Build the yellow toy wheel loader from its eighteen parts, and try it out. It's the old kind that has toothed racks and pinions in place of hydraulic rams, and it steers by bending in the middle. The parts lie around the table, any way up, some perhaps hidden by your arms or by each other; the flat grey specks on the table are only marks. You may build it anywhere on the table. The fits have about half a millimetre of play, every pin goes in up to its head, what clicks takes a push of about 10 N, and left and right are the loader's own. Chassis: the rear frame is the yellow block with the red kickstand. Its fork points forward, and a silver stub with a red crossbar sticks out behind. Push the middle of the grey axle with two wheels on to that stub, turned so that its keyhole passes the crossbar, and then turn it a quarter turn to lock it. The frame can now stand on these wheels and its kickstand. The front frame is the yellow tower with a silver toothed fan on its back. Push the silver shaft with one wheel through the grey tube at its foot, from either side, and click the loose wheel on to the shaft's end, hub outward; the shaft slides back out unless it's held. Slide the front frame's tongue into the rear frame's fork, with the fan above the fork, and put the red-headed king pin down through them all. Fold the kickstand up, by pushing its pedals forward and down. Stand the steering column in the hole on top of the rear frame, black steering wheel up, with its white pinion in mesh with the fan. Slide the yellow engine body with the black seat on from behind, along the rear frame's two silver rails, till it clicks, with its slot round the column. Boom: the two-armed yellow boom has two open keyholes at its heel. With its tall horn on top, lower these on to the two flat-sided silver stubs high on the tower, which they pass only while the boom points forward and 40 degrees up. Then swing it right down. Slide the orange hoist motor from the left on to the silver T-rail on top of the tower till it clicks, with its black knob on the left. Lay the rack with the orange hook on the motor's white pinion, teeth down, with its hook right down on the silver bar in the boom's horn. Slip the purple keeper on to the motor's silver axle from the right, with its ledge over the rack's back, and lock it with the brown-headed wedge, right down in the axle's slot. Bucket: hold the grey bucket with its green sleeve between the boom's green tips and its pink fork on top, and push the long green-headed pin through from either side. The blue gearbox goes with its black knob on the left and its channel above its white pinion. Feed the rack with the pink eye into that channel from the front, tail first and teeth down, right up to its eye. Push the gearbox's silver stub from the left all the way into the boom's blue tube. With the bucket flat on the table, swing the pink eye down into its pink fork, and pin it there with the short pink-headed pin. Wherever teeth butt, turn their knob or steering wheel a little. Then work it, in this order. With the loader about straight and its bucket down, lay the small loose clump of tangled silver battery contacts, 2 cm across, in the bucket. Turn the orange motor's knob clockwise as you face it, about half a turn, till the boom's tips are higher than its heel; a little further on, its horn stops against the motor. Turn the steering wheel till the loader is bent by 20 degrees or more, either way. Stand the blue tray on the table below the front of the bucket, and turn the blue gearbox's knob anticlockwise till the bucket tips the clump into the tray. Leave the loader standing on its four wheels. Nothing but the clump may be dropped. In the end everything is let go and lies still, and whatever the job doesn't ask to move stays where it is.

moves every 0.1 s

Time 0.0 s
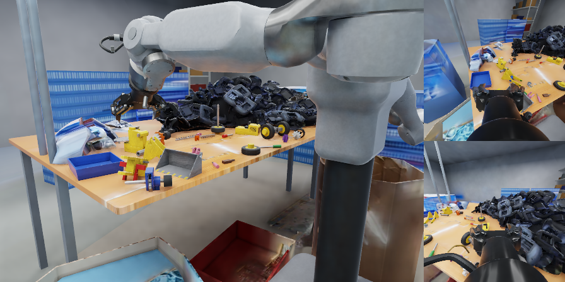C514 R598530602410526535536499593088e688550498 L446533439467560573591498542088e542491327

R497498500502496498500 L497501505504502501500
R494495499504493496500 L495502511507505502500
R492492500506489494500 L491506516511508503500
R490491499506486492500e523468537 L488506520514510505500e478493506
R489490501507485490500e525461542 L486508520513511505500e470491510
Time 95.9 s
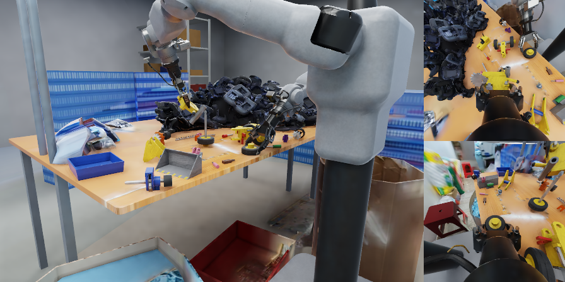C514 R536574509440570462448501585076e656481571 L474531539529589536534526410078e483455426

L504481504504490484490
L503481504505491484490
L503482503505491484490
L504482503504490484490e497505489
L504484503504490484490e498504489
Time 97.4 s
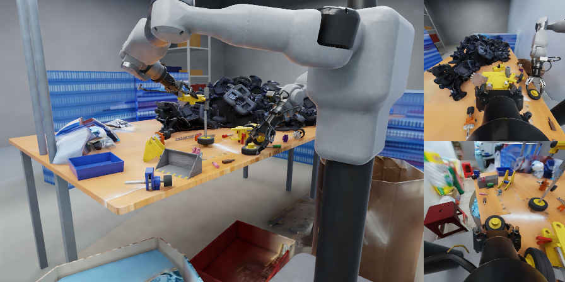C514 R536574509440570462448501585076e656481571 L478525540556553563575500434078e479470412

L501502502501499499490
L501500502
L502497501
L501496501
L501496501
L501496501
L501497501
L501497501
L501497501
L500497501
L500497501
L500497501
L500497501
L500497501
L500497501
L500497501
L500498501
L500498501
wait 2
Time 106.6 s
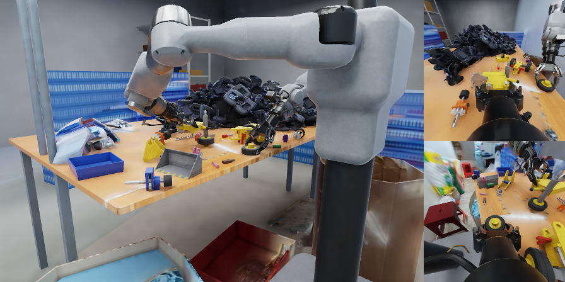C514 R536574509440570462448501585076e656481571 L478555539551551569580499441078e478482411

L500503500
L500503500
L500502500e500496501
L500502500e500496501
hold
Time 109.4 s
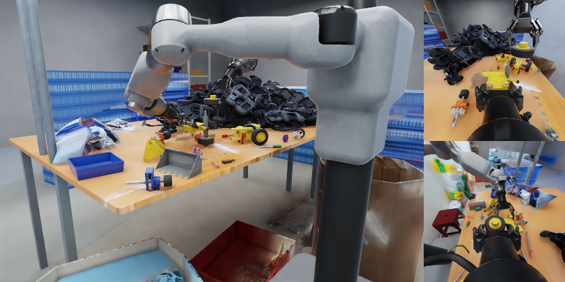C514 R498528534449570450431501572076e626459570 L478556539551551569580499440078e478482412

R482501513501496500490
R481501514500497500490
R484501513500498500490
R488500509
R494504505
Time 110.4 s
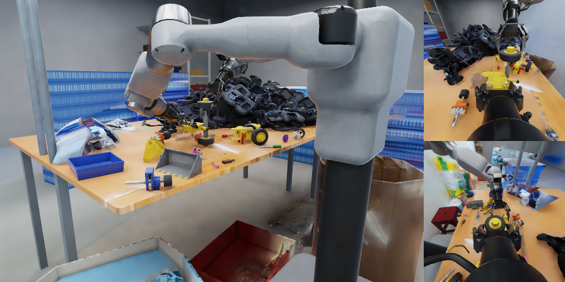C514 R491532539451570448428501569076e616461568 L478556539551551569580499440078e478482412

R499507500
R500503500
hold
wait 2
R500500500501499501490
hold
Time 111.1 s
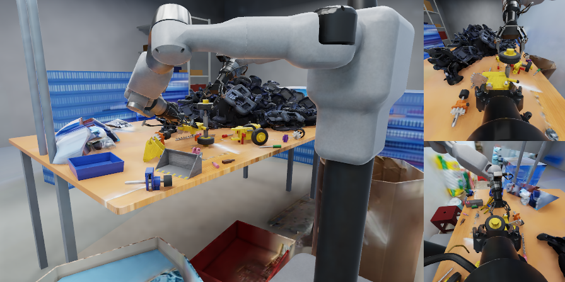C514 R491534539451570448427500569076e616461569 L478556539551551569580499440078e478482412

hold
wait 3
R500504500
R500508500
R500511499
R501512499
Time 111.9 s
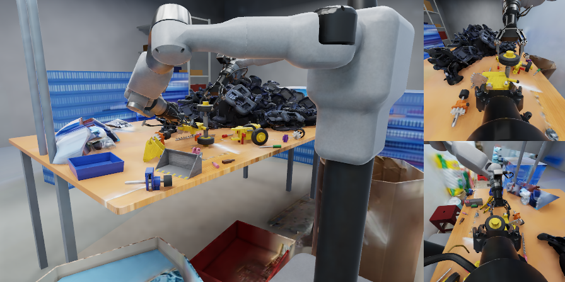C514 R491536539451570448427499568076e616462569 L478556539551551569580499440078e478482412

R500511499
R500512499
R501513500
R500512500
R501512500
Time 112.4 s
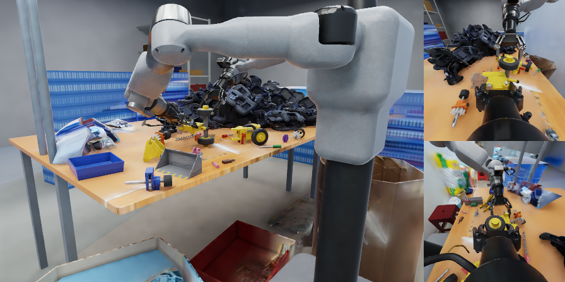C514 R491540539451570448427499568076e616464569 L478556539551551569580499440078e478482412

R501512500
R500510500
R500510500
R501512501
R502513501
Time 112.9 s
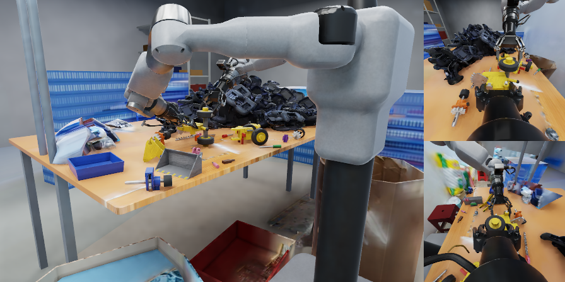C514 R491542539450569447427499568076e615465569 L477556539551552569580499441078e478482412

R503513501
R503513501
R503512501
R503512501
R503512501
R503512501
R503512501
R503512501
R504510501500500498514
R506507502500500498513
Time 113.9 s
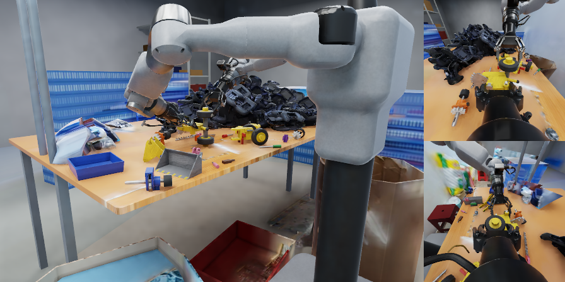C514 R491543539451569447427499568080e615465569 L478556539551551569580499441078e478482412

R506507501500500498511
hold
hold
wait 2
R502497502
R504495504
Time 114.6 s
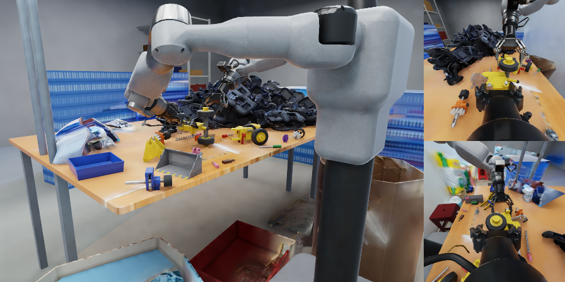C514 R493543539452570447426500568087e616465569 L478556539551551569580499440078e478482412

R507489509
R510486511
R512482515
R514480516
R516479520 L499497500
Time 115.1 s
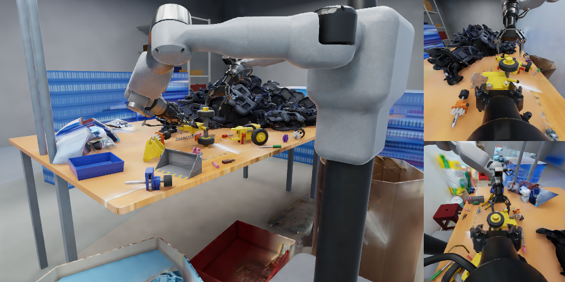C514 R498536545452570447426500568087e621462570 L478556539551551569580499440078e478482412

R518478522 L499493500
R514484519 L500492500
R517480523 L501484500501500501490
R525476528 L502475500501501502490
R515482523 L502476501502506507490
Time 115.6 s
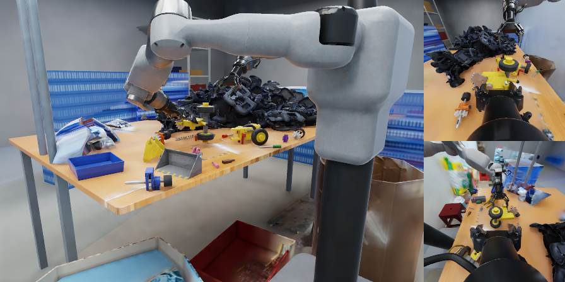C514 R509524556452570447426500568087e631459570 L477549539551553568579502439078e478478411

R503494509 L503483501503511512490
L504489502503513513490
L503490502503512513490
L503492502503512514490
L504492501502512514490
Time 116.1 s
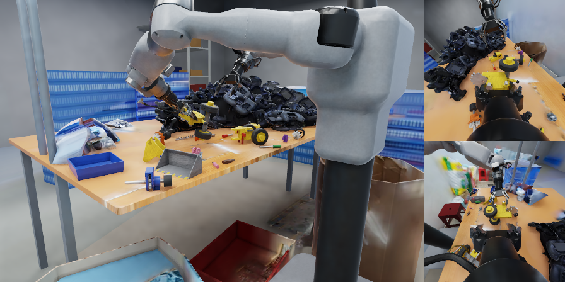C514 R509524557451570448427500568087e632458570 L479544539551562560561523424078e478473414

L506493502502512513490
L507493502503513513490
L508495502503513514490
L507495502503513514490
L508495502503513514490
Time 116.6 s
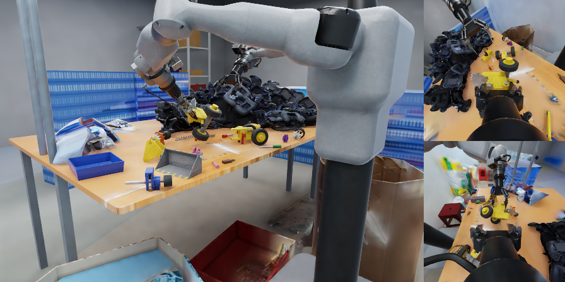C514 R509524557451570447427500568087e632458570 L481542540547572552534540415078e479467418

L508495502502512514490
L508496502502512513490
L508496503503513513490
L508498502503513513490
L509498502503513513490
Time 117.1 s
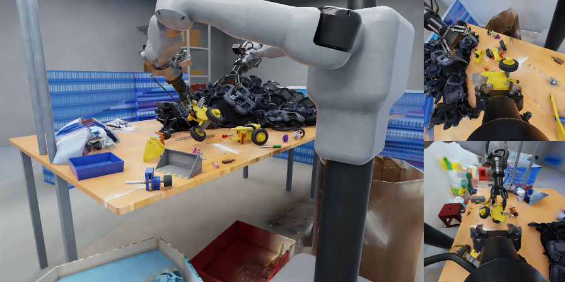C514 R509524557451570447427500568087e632458570 L484541540539580546503549413078e481461420

L509498502502512514490
L509498502502512514490
L509499502503513513490
L509500502503513513490e500499499
L509501501503513513490e500500499
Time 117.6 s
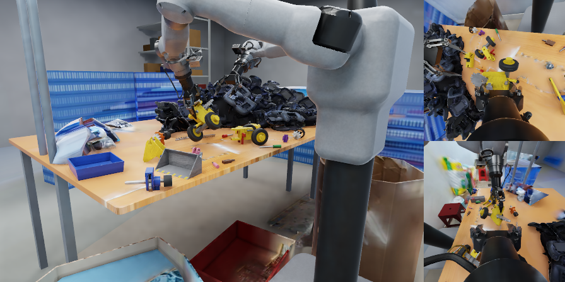C514 R509524557451570447427500568087e632458570 L487541541527587542470549418078e482458421

L511499503503513513490
L509501502503512513490
L509499503503513513490
L510501502503513513490
L509501503503513514490
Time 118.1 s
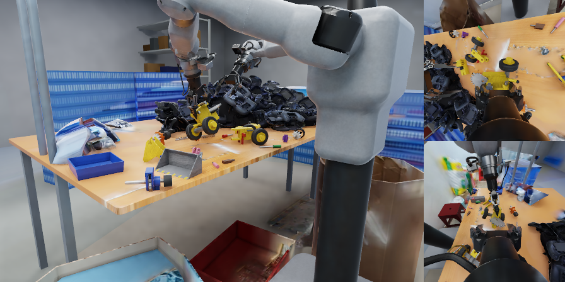C514 R509524557451570447427500568087e632458570 L490542542514590541441541430078e482456421

L510502502503513513490
L509502502503513513490
L509503502503513513490
L508503502503513514490
L508504502503512514490
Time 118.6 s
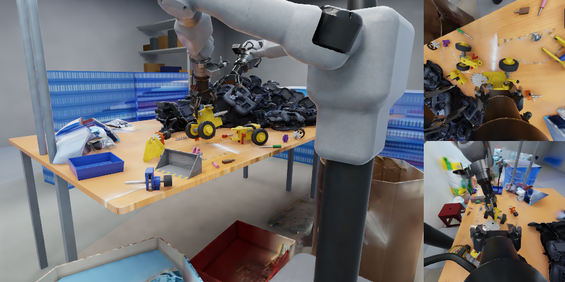C514 R509524557451570447427500568087e632458570 L493544542501590544418526448078e483455421

L508504502503512513490
L507506502503513513490
L505507501503513513490e503491502
L504513499502511512490e503491503
L502514498501509511490
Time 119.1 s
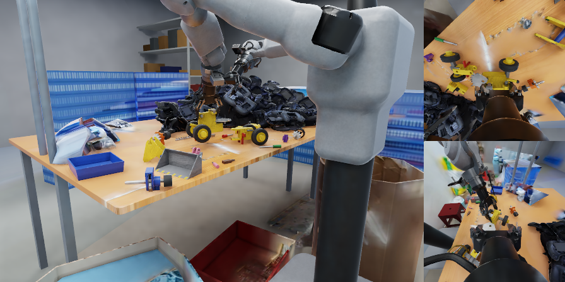C514 R509524557451570447427500568087e632458570 L495548543491587549405508468078e483453422

L503510500501506506490
L503509500
Re499495499 L500509500e503494505
Re498495499 L500509500e503492506
L499507500
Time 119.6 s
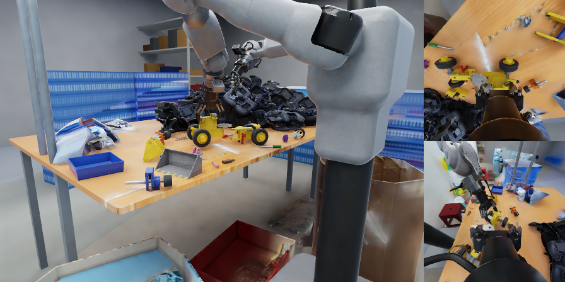C514 R510524557452570447426501568087e631457570 L496552543490586550404505472078e484452423

L499506501
L499508501
L499506500
L499503500e502495503
Le502494503
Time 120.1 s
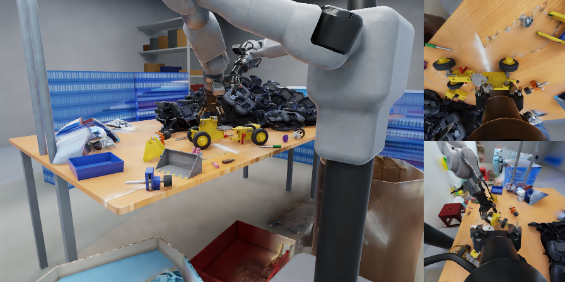C514 R509524557452570447427500568087e631457570 L496555543490586550404505472078e484452424

L498499501
L498499501
L499499501
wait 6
L504499503
L509497505500500501490
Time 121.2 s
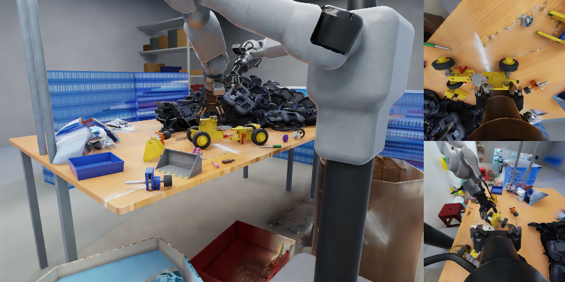C514 R509524557452570447427500568087e631457570 L496555543489586550404504472078e485451425

L512497506
L512498505
L510499504
L506499502e504494506
L506499503e504494506
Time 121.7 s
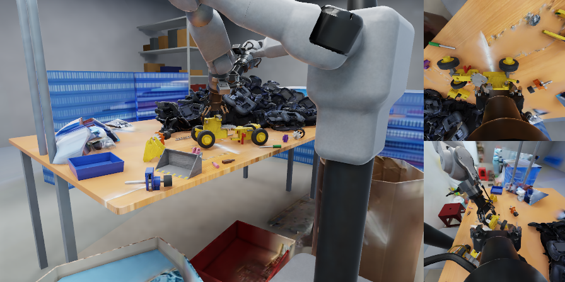C514 R509524557452570447427500568087e631457570 L501554545489586550404504472078e486449428

L506500502
L508501502
L507500502
L505499502
L503499501
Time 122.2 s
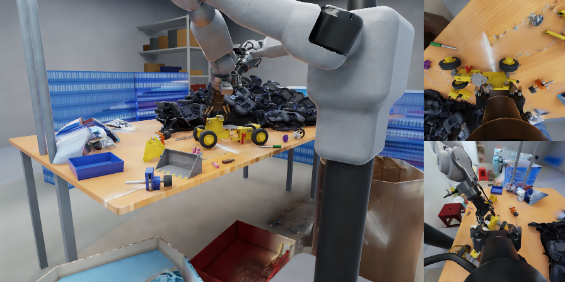C514 R509524557452570447427500568087e631457570 L503554545489586550404504472078e487448430

L502499501
hold
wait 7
L502502501
L504505501
L505504501
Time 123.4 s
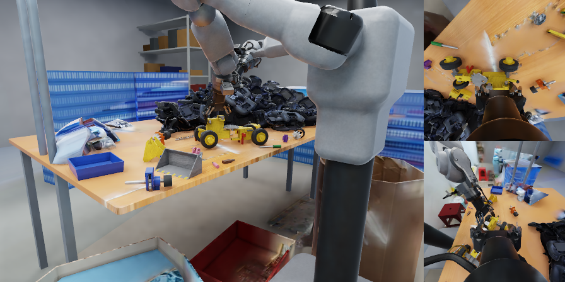C514 R509524557452570447427500568087e631457570 L504555546489586550404504472078e487449431

L505502500
L506501501
L508501502
L510501502
L510501502
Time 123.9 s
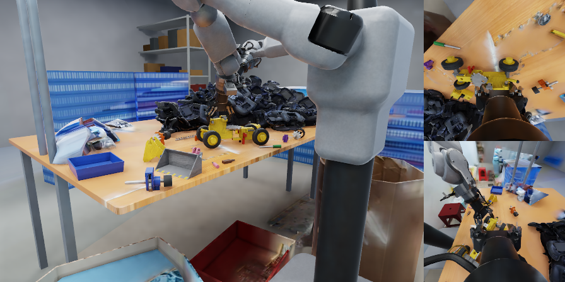C514 R509524557452570447427500568087e631457570 L507555547489586550404504472078e487449433

L507501502
L506501501
L507501501
L508501502
L508501502
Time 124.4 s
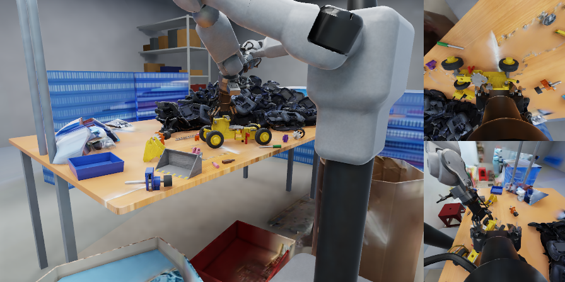C514 R509524557452570447427500568087e631457570 L510555548489586550404504472078e488448435

L507501501
L505501501
L503501500
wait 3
L498500498
L495500497500500501490
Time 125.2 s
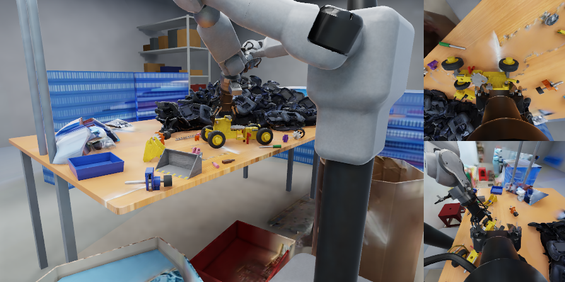C514 R509524557452570447427500568087e631457570 L511555548489586550404504472078e488448436

L497500498
L500501499
L503501500
L506501501
L508500502
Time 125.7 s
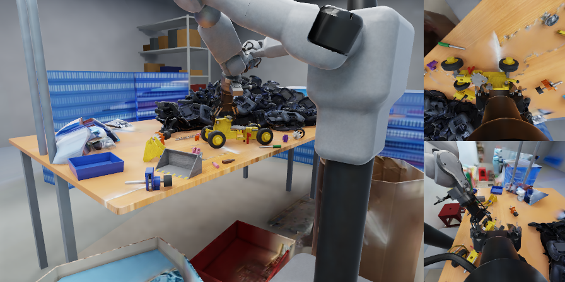C514 R509524557451570447427500568087e631457570 L512555548488586550404503472078e488448436

L509500503
L507500502
L506500501
L506501501
L507501502
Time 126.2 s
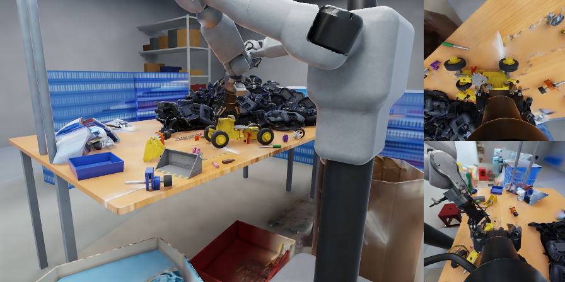C514 R509524557451570447427500568087e631457570 L516555549488586550404503472078e489448438

L507501502
L507500502
L505500501
L502500500
hold
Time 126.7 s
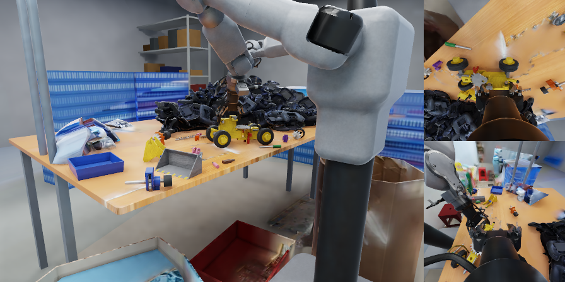C514 R509524557451570447427500568087e631457570 L518555550488586550404503472078e490448440

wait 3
L501501500
L503501500
L503501500
L502500500
hold
hold
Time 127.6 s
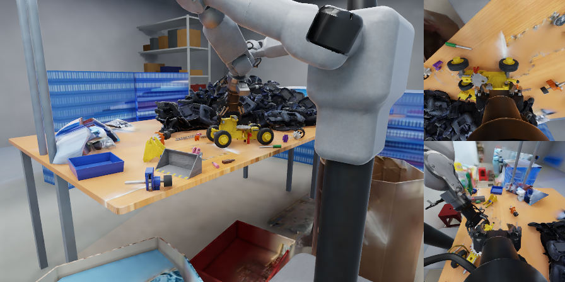C514 R509524557451570447427500568087e631457569 L518555550488586550404503472078e490448440

R501505503503500497460
R501509506507499495460
R501513509510499492460
R502516512512500489476
R502519513513499488488
